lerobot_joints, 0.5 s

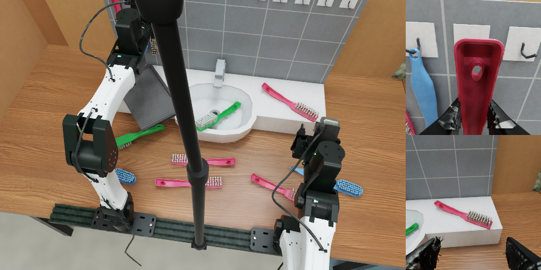R joints -5 28 34 -22 0 0, 254 -277 286, 96 -10 -25, -11 -99 -1, 57. L joints -2 97 87 7 -1 -1, 543 226 406, 100 -3 -5, -3 -100 2, 26. Camera -210 -34 981, 51 7 -86, 13 -99 0
{"right_j1.pos": -4.8, "right_j2.pos": 27.8, "right_j3.pos": 34.5, "right_j4.pos": -21.7, "right_j5.pos": 0.3, "right_j6.pos": 0.3, "right_grip.pos": 59, "left_j1.pos": -2.4, "left_j2.pos": 96.5, "left_j3.pos": 87.3, "left_j4.pos": 6.5, "left_j5.pos": -1.0, "left_j6.pos": -1.2, "left_grip.pos": 27}

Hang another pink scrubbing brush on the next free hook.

{"right_j1.pos": -4.8, "right_j2.pos": 27.8, "right_j3.pos": 34.5, "right_j4.pos": -21.7, "right_j5.pos": 0.3, "right_j6.pos": 0.3, "right_grip.pos": 58, "left_j1.pos": -2.1, "left_j2.pos": 97.2, "left_j3.pos": 88.0, "left_j4.pos": 6.7, "left_j5.pos": -1.8, "left_j6.pos": -1.0, "left_grip.pos": 22}
